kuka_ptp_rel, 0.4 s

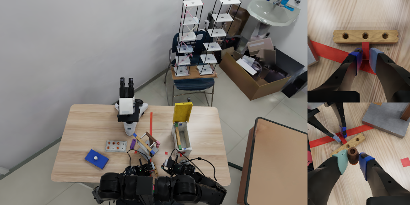R joints -2 55 -47 92 14 26 13, 177 -84 87, 24 74 -63, 96 -29 2, 16. L joints -2 -25 50 80 -2 -19 14, 164 -12 14, 22 -63 -74, -94 -33 0, 10. Camera -104 -26 1325, 52 1 -85, 3 -100 1

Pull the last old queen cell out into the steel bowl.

R: PTP_REL {A1 -2.98, A2 9.09, A3 3.33, A4 4.21, A5 6.79, A6 -0.94, A7 -5.63}
R: GRIP(0.0)
L: GRIP(0.0)
